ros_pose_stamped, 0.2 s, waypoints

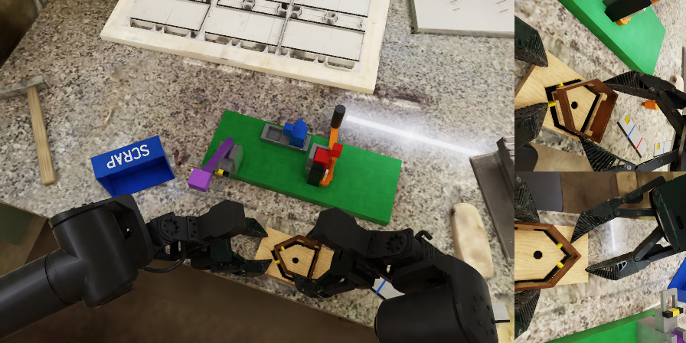R 357 12 50, 4 59 -81, 100 -9 -1, 74. L 360 79 33, 30 -64 -70, -91 -42 0, 45. Camera 168 42 796, 41 12 -90, 27 -96 0
right_pose: {position: {x: 0.3569, y: 0.0119, z: 0.0502}, orientation: {x: -0.702, y: -0.641, z: -0.225, w: 0.212}}
right_gripper: {position: 0.0742}
left_pose: {position: {x: 0.3604, y: 0.0794, z: 0.0329}, orientation: {x: 0.778, y: -0.497, z: 0.325, w: 0.206}}
left_gripper: {position: 0.0453}

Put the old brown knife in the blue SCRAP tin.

right_pose: {position: {x: 0.3578, y: 0.0152, z: 0.0903}, orientation: {x: -0.698, y: -0.645, z: -0.230, w: 0.210}}
right_gripper: {position: 0.0327}
left_pose: {position: {x: 0.3593, y: 0.0808, z: 0.0302}, orientation: {x: 0.780, y: -0.496, z: 0.323, w: 0.205}}
